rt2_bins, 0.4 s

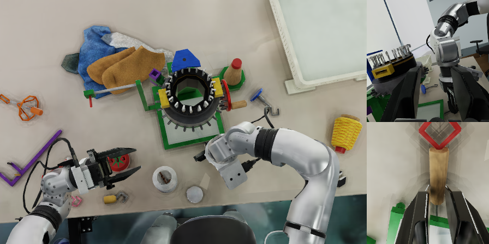R 252 -42 16, 10 4 -99, -50 87 -2, 14. L 216 133 193, 20 -94 26, -90 -28 -32, 31. Camera 90 39 927, 26 -1 -96, -4 -100 0

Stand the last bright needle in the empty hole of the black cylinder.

0 120 132 129 125 135 127 255 128 128 128 128 128 128 154
